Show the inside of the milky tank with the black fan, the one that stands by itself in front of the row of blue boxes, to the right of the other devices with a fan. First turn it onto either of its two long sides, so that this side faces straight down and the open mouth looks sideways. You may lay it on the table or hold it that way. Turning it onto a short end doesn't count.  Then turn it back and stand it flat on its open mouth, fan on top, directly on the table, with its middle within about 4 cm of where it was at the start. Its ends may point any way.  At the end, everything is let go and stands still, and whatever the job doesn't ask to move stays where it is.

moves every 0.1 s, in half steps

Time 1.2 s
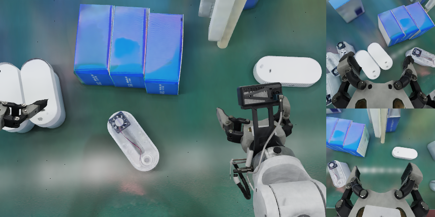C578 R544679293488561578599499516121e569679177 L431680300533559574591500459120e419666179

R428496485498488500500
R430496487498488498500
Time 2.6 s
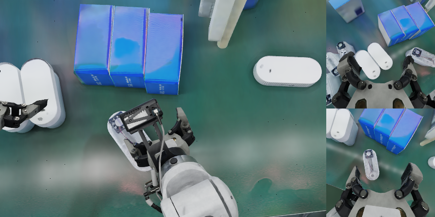C578 R496688282466570563588498548121e554679183 L431680300533559574591500459120e419666179

R450534486494484499500
R465522492496488499500
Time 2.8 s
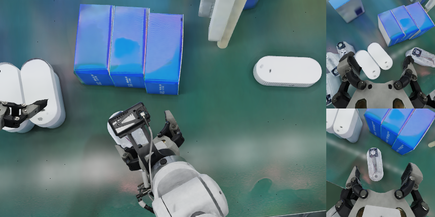C578 R491691281463571560585499553121e554679184 L431680300533559574591500459120e419666179

R475518497498490498500
R479520497498492500500
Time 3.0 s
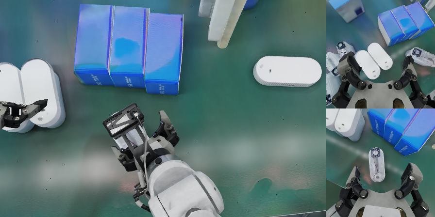C578 R489693280462572558583499556121e553679184 L431680300533559574591500459120e419666179

R483518496498492500500
R486516498498494498500
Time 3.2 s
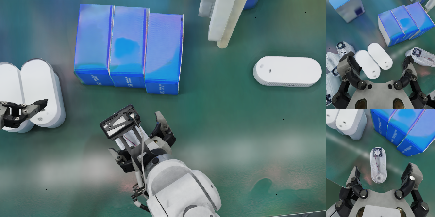C578 R487695280460572556582500558121e553679185 L431680300533559574591500459120e419666179

R490512499498496498500e490498497
R490510499500494500500e489498495
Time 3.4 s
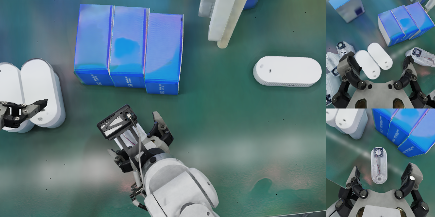C578 R486696280460573555580499559121e552679185 L431680300533559574591500459120e419666179

R490512497
R491514495498496500500
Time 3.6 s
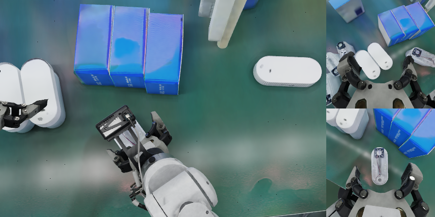C578 R485697280459573555580500561121e552679184 L431680300533559574591500459120e419666179

R491512495
R496506499
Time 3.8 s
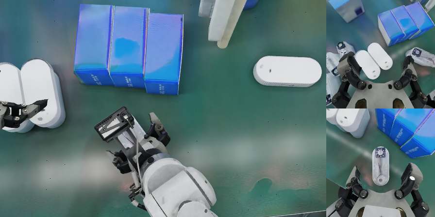C578 R485698279458573554579500561121e552679184 L431680300533559574591500459120e419666179

hold
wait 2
R503524492496498497500
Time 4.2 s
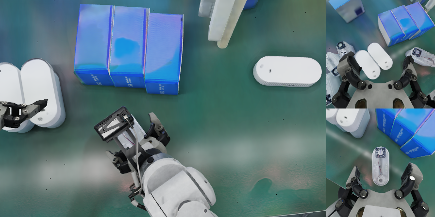C578 R484699279458573554579500561121e552679184 L431680300533559574591500459120e419666179

R508544483493500495500
R508536485494500497500
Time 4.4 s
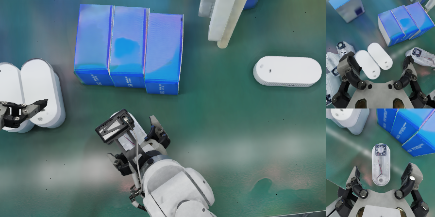C578 R485703278459575552579500562121e553679183 L431680300533559574591500459120e419666179

R507534489
R505534493498500498500
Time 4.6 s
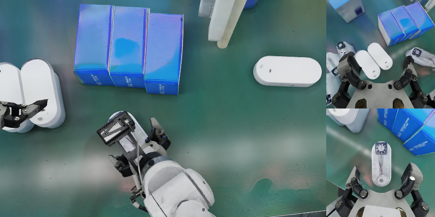C578 R485705277459575551579500562121e554679182 L431680300533559574591500459120e419666179

R507538491
R505528493
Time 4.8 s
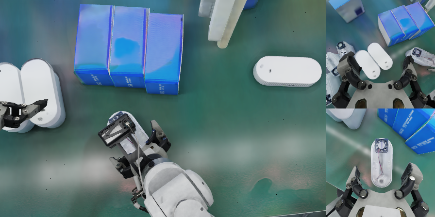C578 R485709276460576551579500562121e554679181 L431680300533559574591500459120e419666179

R505524495498500498500
R504516498
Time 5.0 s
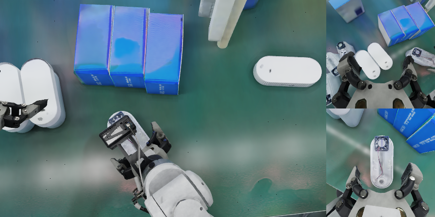C578 R486711276460576551579500562121e555679181 L431680300533559574591500459120e419666179

R504512500498500498473
R502514500498500498473
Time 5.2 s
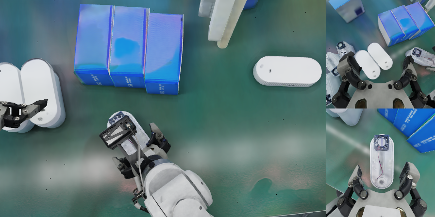C578 R486712276460577550579500562104e555679181 L431680300533559574591500459120e419666179

R502516500500500500483
R502516500
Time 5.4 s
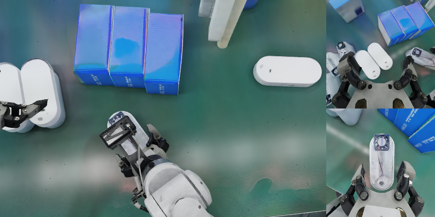C578 R486713276460577550578500562095e555679181 L431680300533559574591500459120e419666179

R504514498
R504510498498500498460
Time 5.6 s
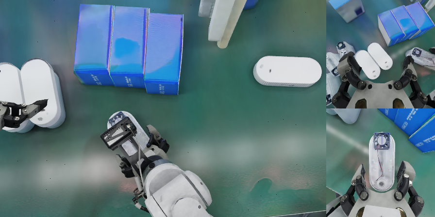C578 R486714276460577550578500562088e555679181 L431680300533559574591500459120e419666179

R502504500498502500460
R502502500500502500460
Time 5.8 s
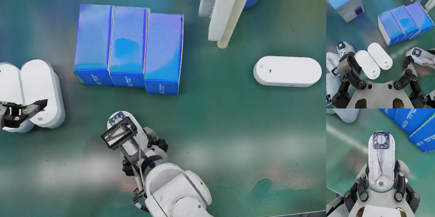C578 R486714276461577550579500562070e555679181 L431680300533559574591500459120e419666179

R500500500500500500460
R500500500500500500460
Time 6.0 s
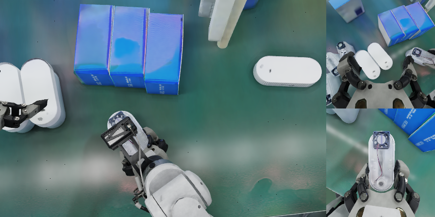C578 R486714276461577550579500562070e555679181 L431680300533559574591500459120e419666179

R502500500500500500460
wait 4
R500476500
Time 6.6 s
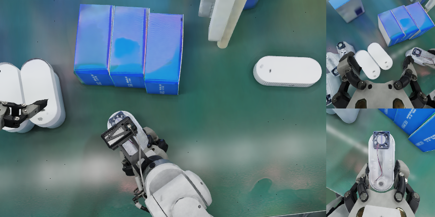C578 R486714276461577550579500562070e555679181 L431680300533559574591500459120e419666179

R500452500
R497428504494502515490
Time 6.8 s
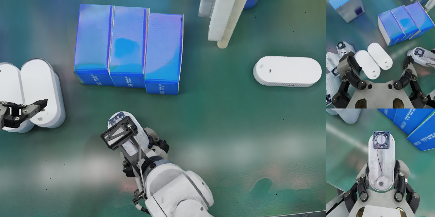C578 R486709275459578548579503562070e554679181 L431680300533559574591500459120e419666179

R495416507487504528490
R501428512486506530490
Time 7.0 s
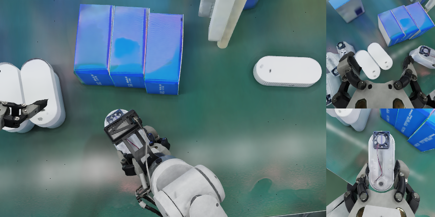C578 R486702275452576544578515560070e552679182 L431680300533559574591500459120e419666179

R499446510484506530490
R501458508482506531490
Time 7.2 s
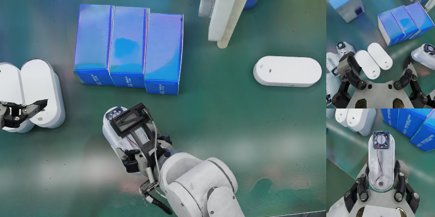C578 R485697275444573539577528557070e550679183 L431680300533559574591500459120e419666179

R501460508484506532490
R503464508484506532490e508502515
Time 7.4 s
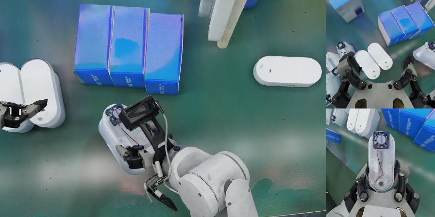C578 R485693275436568536574541554070e549679183 L431680300533559574591500459120e419666179

R503470506482504531490e518504518
R507474509483504528490
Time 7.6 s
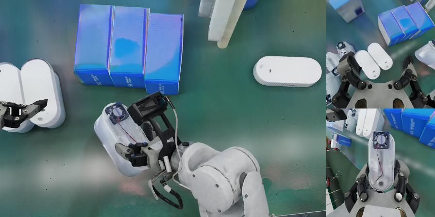C578 R485690275429563532569553550070e550679185 L431680300533559574591500459120e419666179

R505474507481506529490
R501474506480506531490e520502512
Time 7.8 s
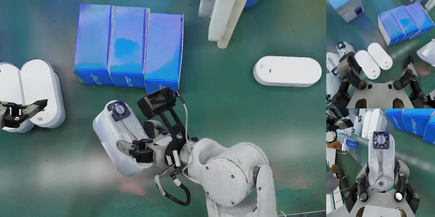C578 R485687275422556529563564544070e550679185 L431680300533559574591500459120e419666179

R500476504480506533490e532504512
R507482507483504528490
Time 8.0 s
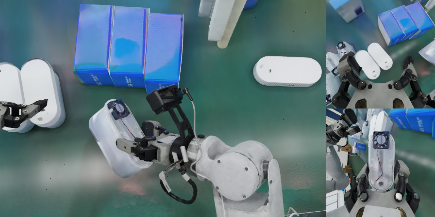C578 R485685275417549526555574539070e552679186 L431680300533559574591500459120e419666179

R505482507481504529490
R501482506482504531490e517502504
